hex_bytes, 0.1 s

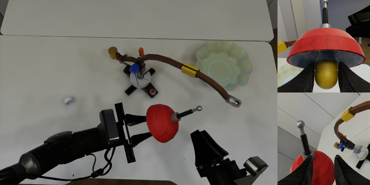R 140 532 110, -37 9 92, 60 78 17, 24. L 35 568 145, 97 1 24, 24 9 -97, 27. Camera 863, 0 93 38, 100 0 0

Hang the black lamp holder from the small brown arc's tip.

800800800800800800BF27EA7FB8147F17EE835D65
